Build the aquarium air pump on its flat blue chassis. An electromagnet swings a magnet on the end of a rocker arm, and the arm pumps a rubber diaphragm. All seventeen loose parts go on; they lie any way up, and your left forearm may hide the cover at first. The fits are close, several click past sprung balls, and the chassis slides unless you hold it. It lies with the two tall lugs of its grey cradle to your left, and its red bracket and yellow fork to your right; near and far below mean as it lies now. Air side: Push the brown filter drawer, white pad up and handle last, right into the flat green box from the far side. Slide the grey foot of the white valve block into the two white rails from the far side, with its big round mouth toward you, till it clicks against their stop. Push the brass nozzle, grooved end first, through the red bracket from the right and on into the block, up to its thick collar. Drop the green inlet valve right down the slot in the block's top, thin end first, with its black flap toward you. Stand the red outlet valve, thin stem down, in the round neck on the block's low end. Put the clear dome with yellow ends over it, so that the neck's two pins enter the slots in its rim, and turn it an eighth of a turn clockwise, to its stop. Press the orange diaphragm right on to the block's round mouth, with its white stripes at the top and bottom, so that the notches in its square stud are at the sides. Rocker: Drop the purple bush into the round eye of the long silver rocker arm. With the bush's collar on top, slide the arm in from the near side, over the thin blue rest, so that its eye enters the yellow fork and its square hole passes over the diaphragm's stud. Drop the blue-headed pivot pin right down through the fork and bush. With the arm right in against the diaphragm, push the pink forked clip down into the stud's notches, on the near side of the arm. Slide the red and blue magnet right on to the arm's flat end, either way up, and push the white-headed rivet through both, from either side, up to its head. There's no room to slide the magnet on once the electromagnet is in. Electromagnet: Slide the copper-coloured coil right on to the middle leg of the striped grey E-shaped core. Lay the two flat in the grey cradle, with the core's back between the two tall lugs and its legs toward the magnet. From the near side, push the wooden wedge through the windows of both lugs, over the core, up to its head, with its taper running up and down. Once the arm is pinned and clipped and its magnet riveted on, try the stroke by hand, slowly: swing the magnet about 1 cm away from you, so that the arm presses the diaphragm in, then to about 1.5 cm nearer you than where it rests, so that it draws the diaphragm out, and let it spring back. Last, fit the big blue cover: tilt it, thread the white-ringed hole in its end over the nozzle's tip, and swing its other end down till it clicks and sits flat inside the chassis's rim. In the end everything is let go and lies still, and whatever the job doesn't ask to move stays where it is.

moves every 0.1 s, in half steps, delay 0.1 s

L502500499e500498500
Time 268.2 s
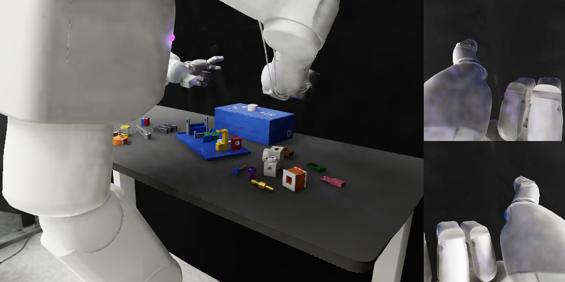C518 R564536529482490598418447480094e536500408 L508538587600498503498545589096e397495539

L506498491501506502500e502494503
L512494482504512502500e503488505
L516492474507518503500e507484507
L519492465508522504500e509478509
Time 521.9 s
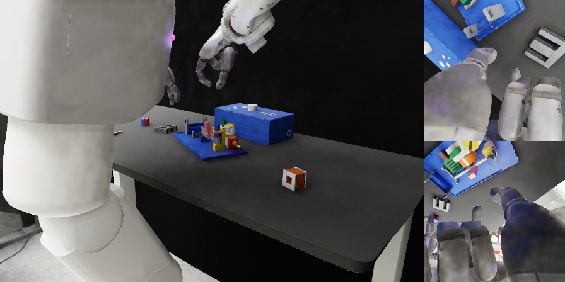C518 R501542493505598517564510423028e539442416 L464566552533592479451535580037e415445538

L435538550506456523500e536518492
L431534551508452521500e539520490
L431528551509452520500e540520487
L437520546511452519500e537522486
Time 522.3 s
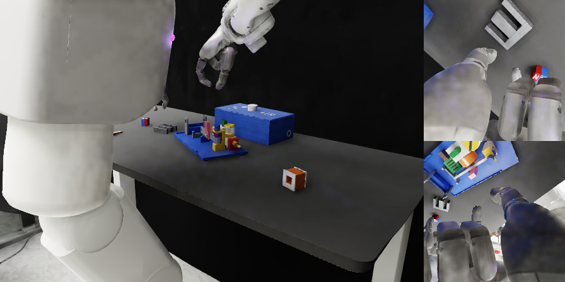C518 R501542493505598517564510423028e539442416 L450572562524597493424523560037e422448536

L444514539511454516500e536522485
L453510531509458513500e534520486
L464508523510464510500e530520487
L474504518510472508500e524516488
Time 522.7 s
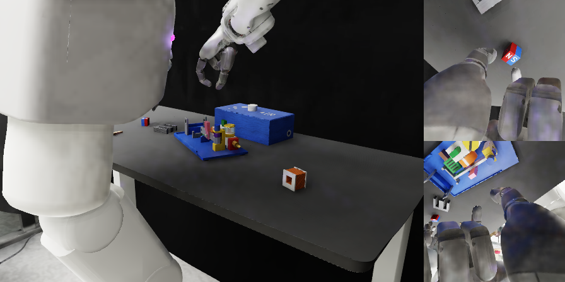C518 R501542493505598517564510423028e539442416 L439575570513599507406510532037e429452533

L484502511506480505500e518512490
L492502506504488502500e511506495
L497502502e503502498
hold
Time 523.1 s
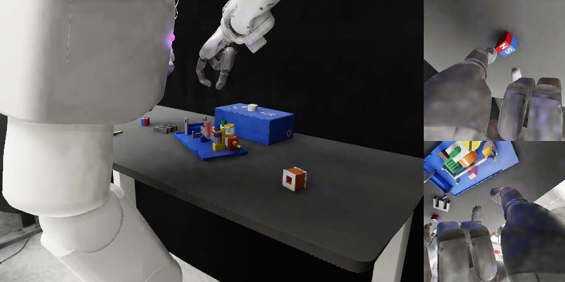C518 R501542493505598517564510423028e539442416 L436576573509599513402506519037e433455531

hold
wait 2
L500510500
L501522502
L501528502
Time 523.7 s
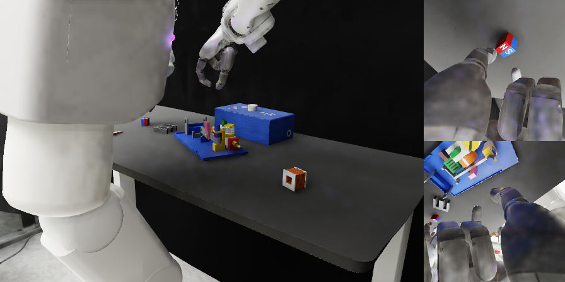C518 R501542493505598517564510423028e539442416 L436577573508599513402506519037e433456531

L500522500e526520482
L502522499e529520479
L508526501
L500520500
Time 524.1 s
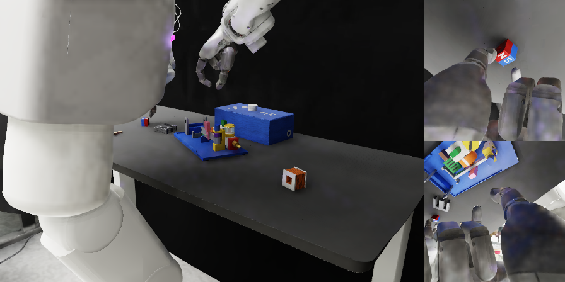C518 R501542493505598517564510423028e539442416 L436582573508599514402506519037e437461529

L499516498
L501518502
L500516500498500501494
L500512497498500501494e510512490
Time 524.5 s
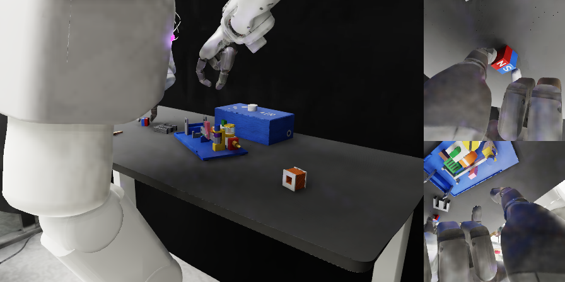C518 R501542493505598517564510423028e539442416 L437586574508599513402506519036e437465529

L502506499e510506490
L503504500
L500502500499500498469
L499500498499500498469
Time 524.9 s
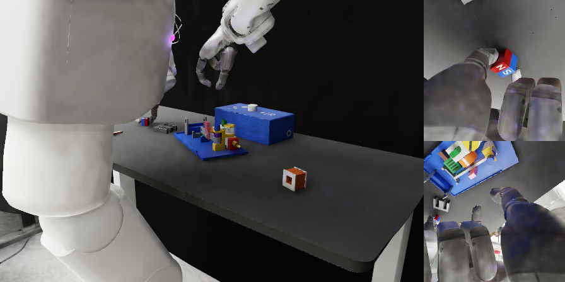C518 R501542493505598517564510423028e539442416 L437587574508599513402506519027e438467528

L500500500500500500482
L500500500500500500482
L499500498500500500482
hold
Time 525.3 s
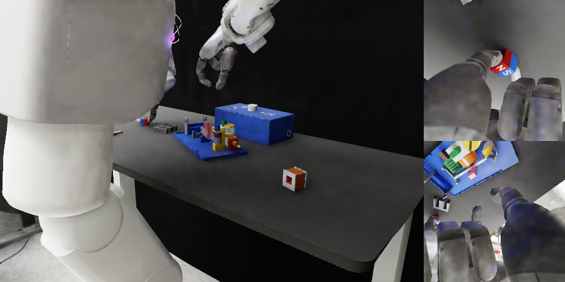C518 R501542493505598517564510423028e539442416 L437587574508599513402506519021e438466528

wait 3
L500490500
L500478500
L501472502
L501472502
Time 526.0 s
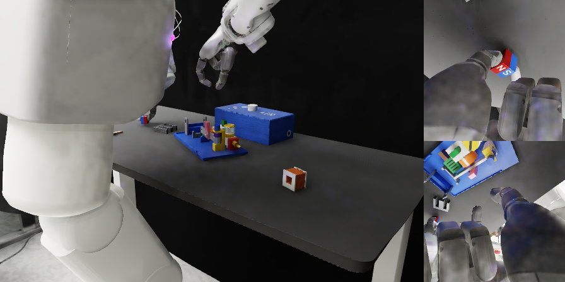C518 R501542493505598517564510423028e539442416 L436584573508599513402506519021e438464528

L501472502
L500482500
L500482500
L500476500
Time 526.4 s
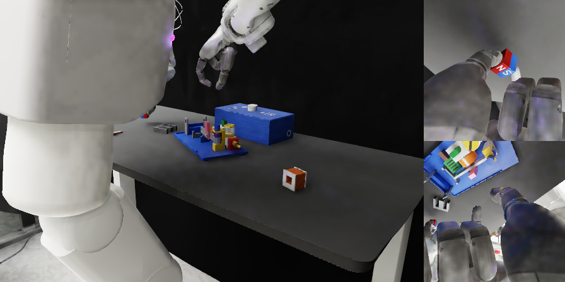C518 R501542493505598517564510423028e539442416 L436579574508599513402506519021e438459528

L501484502
hold
hold
hold
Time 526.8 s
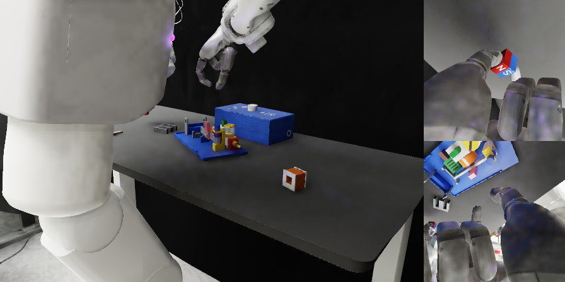C518 R501542493505598517564510423028e539442416 L437577574508599513402506519021e438456527

Le500500500
L500498500498506501490e497496502
L502498499497516502490e493492505
L503496498497520502490e490490507
L506494498497526502490e487486509
L510494498494532502490e484484509
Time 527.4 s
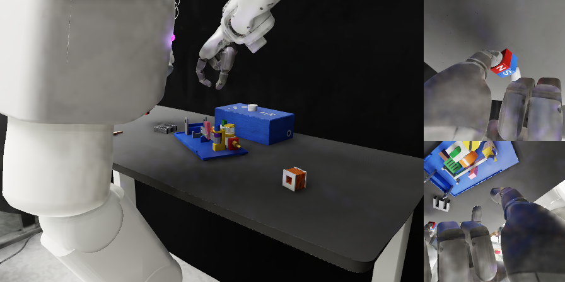C518 R501542493505598517564510423028e539442416 L437576573508599510405504532021e436455528

L516492491493536500490e482482510
L521492488493540500490e481480511
L526492484493542500490e478480511
L529490479493544497490e476480512
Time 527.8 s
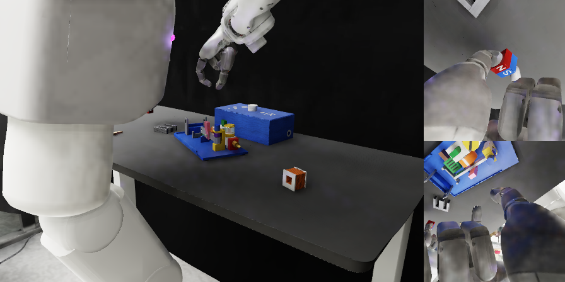C518 R501542493505598517564510423028e539442416 L441575571508600502419506558021e432451530

L534488476492546496490e475478510
L538486471492546496490e475480510
L540486467493546493490e474480508
L542484463494546492490e474482508
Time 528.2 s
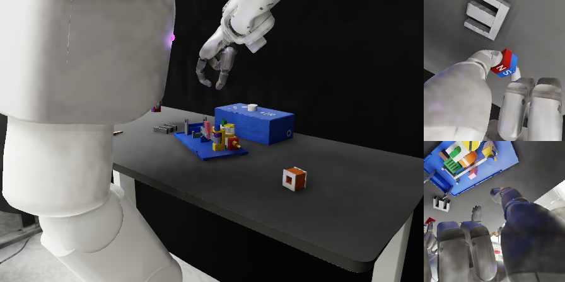C518 R501542493505598517564510423028e539442416 L449572565510599492445512583021e427446533

L540482460495544493490e476482507
L538482461495540493490e477484506
L535482463497536492490e479486505
L529484468497532492490e483488504
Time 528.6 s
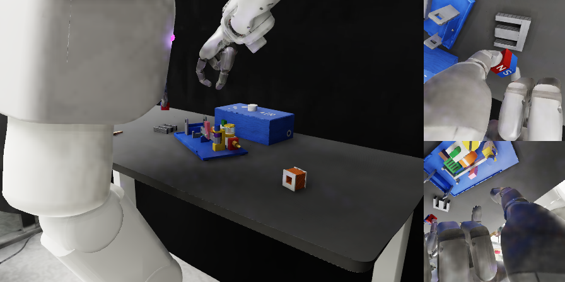C518 R501542493505598517564510423028e539442416 L458568556511598485476517596021e422443534

L524486471498526494490e485490503
L518488477499518496490e490494502
L509494489498510497490e494496502
L502498496e498498501
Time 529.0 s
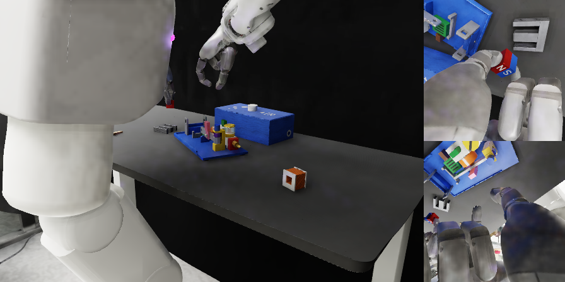C518 R501542493505598517564510423028e539442416 L462566551513598482494519598021e420441535

hold
hold
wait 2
L506500498502504499490e504502499
L519502499503514498490e507506500
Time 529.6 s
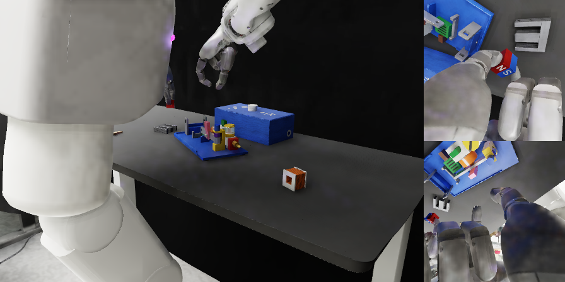C518 R501542493505598517564510423028e539442416 L463565550513597482497519598021e420441535

L534506496504526495490e510512500
L545510488505538494490e513518501
L554512479507548493490e517522500
L558514471507554493490e519524499
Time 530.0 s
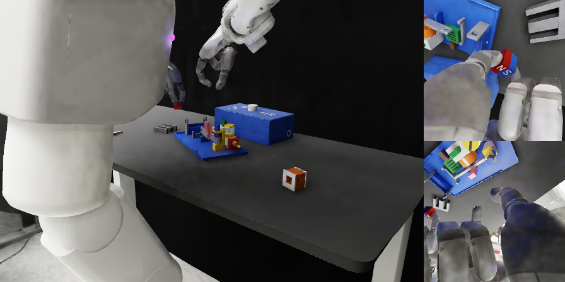C518 R501542493505598517564510423028e539442416 L471567548513598482520515597021e422444535

L557518463507560493490e519528499
L551520454508564494490e520528498
L543522450508562497490e519528496
L533524450508560497490e518528497
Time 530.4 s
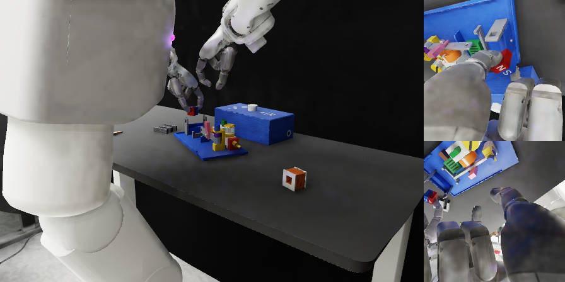C518 R501542493505598517564510423028e539442416 L483570540509598483563507577021e426449534

L523524449506556498490e517528496
L515522455504550499490e515524497
L508520463504542499490e512520496
L505516472503530500490e508516497
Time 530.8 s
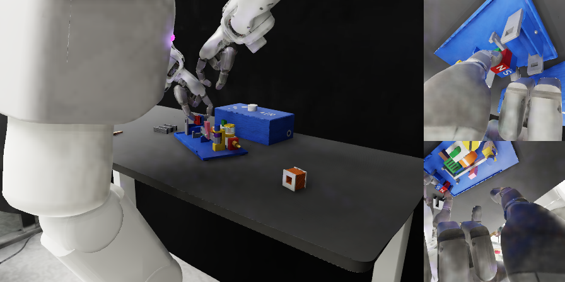C518 R501542493505598517564510423028e539442416 L488575530504599485589503545021e429455534

L501510484503516500490e504508499
L498504494e502502499
hold
hold
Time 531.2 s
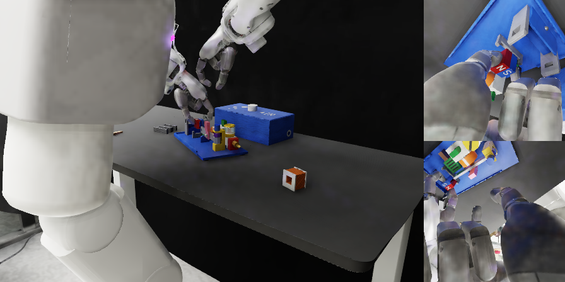C518 R501542493505598517564510423028e539442416 L488577527502599486593503535021e430457533

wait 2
L503504500
L503508500
L500510497
L500510497
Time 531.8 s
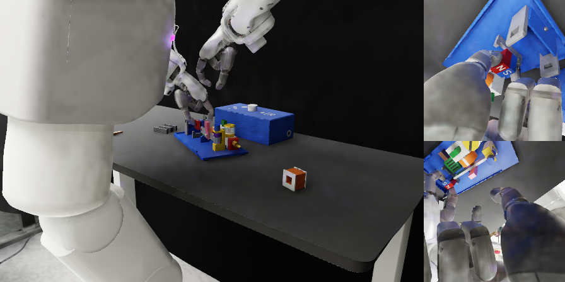C518 R501542493505598517564510423028e539442416 L488578527502599487593503536021e431458533

L502508499
L502506499
L502506499e490510507
L502506499e490510507
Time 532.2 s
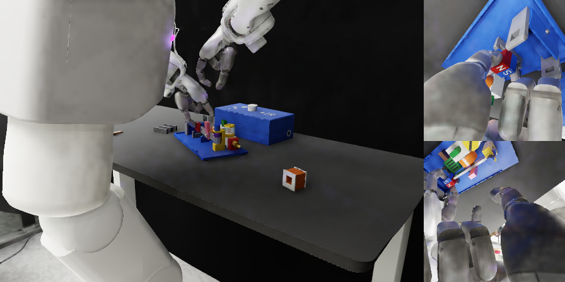C518 R501542493505598517564510423028e539442416 L488579527502599487594502535021e431459533

L498508501
L499506498
L502502496
L504500495
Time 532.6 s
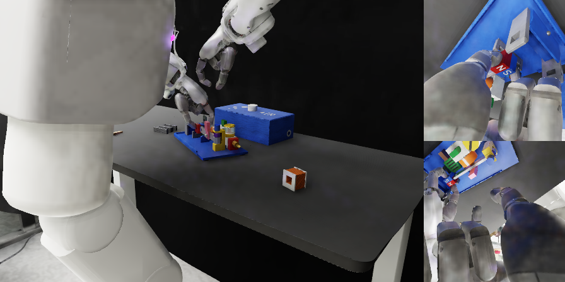C518 R501542493505598517564510423028e539442416 L488580526502599487593503535021e430461534

L501500494
L501502494
L503500493
L501500494
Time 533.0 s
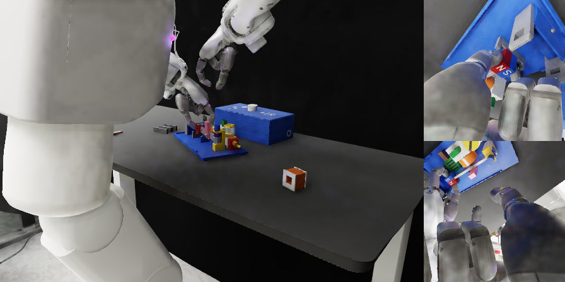C518 R501542493505598517564510423028e539442416 L489581525502599487593502536021e430461534

L502500496e493504505
Le492504506
hold
hold
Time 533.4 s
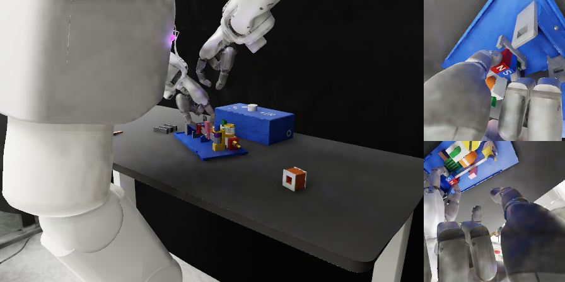C518 R501542493505598517564510423028e539442416 L489580525502599487594502535021e430461534

hold
L500500497
L501500494
L503500493498502501490
L503500493
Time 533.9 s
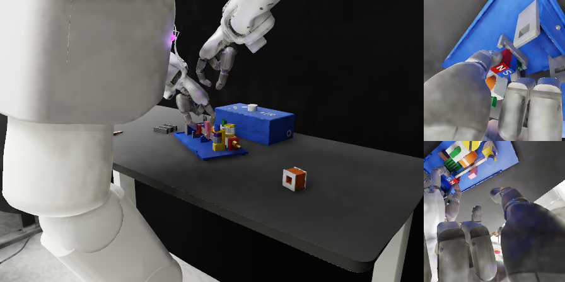C518 R501542493505598517564510423028e539442416 L489581524502599486594503535021e430461534

L503500493
L503500493
L503500493
L503500493
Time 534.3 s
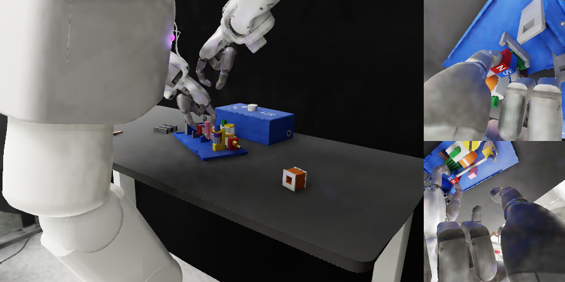C518 R501542493505598517564510423028e539442416 L490580523502599486594503535021e430461534

L503502493499502498490
L503502493e493506505
L501500492
L501500494
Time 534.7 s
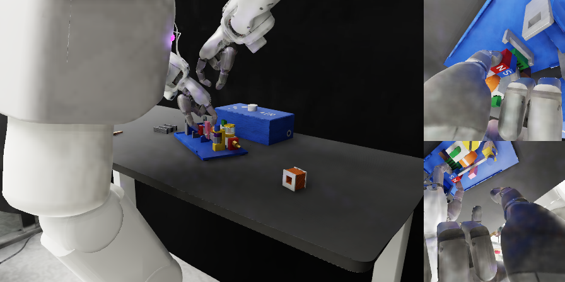C518 R501542493505598517564510423028e539442416 L491581522503599486594502534021e430462534

hold
hold
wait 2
L502500499500500500516
L500500500500500500516
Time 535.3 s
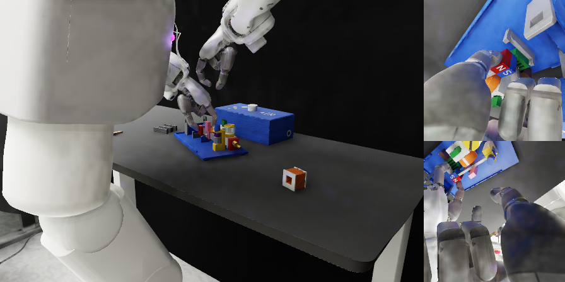C518 R501542493505598517564510423028e539442416 L491581521502599486594503534021e430462534

L500500500500500500511
hold
L500496503
L500490503
